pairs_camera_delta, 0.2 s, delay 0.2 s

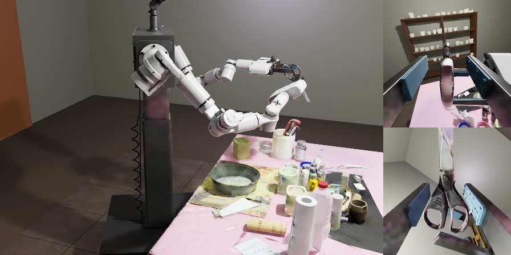R 494 -215 2039, 50 -45 74, -69 32 65, 48. L 468 -274 2037, 85 15 -51, -52 41 -75, 53. Base. Camera 905, 0 -94 -34

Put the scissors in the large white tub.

R: position x=+0 y=+0 z=+0 rotation rx=+0.0 ry=+0.0 rz=+0.0 grip=-44 | L: position x=+2 y=+6 z=+5 rotation rx=+0.3 ry=-0.8 rz=+1.0 grip=-40
